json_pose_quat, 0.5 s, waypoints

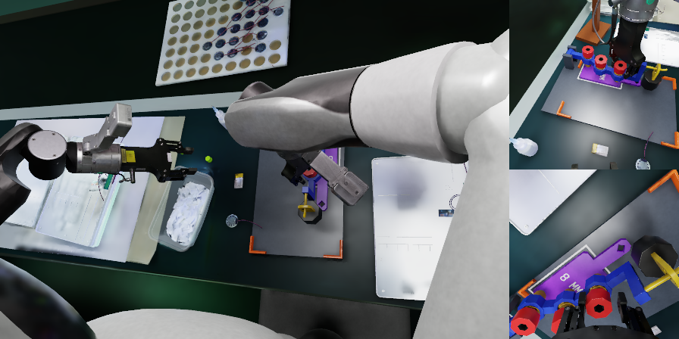R 370 -33 85, -1 1 -100, -80 61 1, 40. L 368 208 152, 23 -63 -74, -94 -33 0, 40. Camera 145 -199 773, 29 36 -89, 11 -93 -34
{"right": {"position": [0.370, -0.033, 0.085], "rotation": [0.003, 0.444, -0.896, -0.007], "gripper": 0.040}, "left": {"position": [0.368, 0.208, 0.152], "rotation": [0.208, 0.762, -0.538, 0.295], "gripper": 0.040}}

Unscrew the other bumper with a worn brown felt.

{"right": {"position": [0.374, -0.035, 0.086], "rotation": [0.001, 0.176, -0.984, 0.000]}, "left": {"position": [0.369, 0.207, 0.152]}}
